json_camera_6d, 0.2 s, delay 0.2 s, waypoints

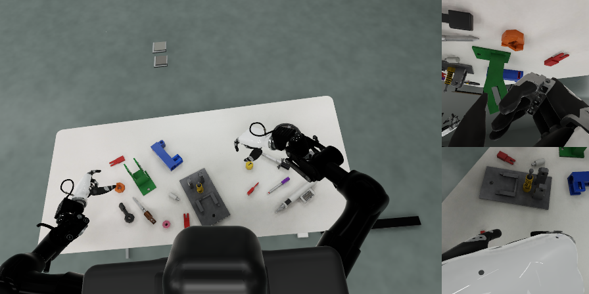R 75 30 1096, -46 64 61, -61 -73 30, 38, tips -36 116 223, -30 170 204, -40 120 159, -60 125 150, -80 130 142. L -443 128 1176, 62 -29 73, -72 -58 38, 85, tips 35 90 227, 24 193 201, 41 123 159, 61 128 151, 82 135 145. Camera 1224, -2 -41 -91
{"right": {"position": [0.075, 0.030, 1.096], "rotation": [-0.642, 0.238, -0.729, -0.615, -0.727, 0.304], "gripper": 0.038, "thumb": [-0.036, 0.116, 0.223], "index": [-0.030, 0.170, 0.204], "middle": [-0.040, 0.120, 0.159], "ring": [-0.060, 0.125, 0.150], "little": [-0.080, 0.130, 0.142]}, "left": {"position": [-0.443, 0.128, 1.176], "rotation": [-0.312, 0.765, 0.564, -0.722, -0.576, 0.382], "gripper": 0.085, "thumb": [0.035, 0.090, 0.227], "index": [0.024, 0.193, 0.201], "middle": [0.041, 0.123, 0.159], "ring": [0.061, 0.128, 0.151], "little": [0.082, 0.135, 0.145]}}

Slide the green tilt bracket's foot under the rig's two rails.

{"right": {"position": [0.075, 0.031, 1.096], "rotation": [-0.640, 0.240, -0.730, -0.618, -0.725, 0.304], "gripper": 0.043, "thumb": [-0.036, 0.118, 0.222], "index": [-0.030, 0.170, 0.204], "middle": [-0.040, 0.120, 0.159], "ring": [-0.060, 0.125, 0.150], "little": [-0.080, 0.130, 0.142]}, "left": {"position": [-0.391, 0.137, 1.212], "rotation": [-0.430, 0.684, 0.589, -0.620, -0.698, 0.358], "gripper": 0.087, "thumb": [0.035, 0.092, 0.227], "index": [0.024, 0.192, 0.202], "middle": [0.041, 0.123, 0.159], "ring": [0.061, 0.128, 0.151], "little": [0.082, 0.135, 0.145]}}
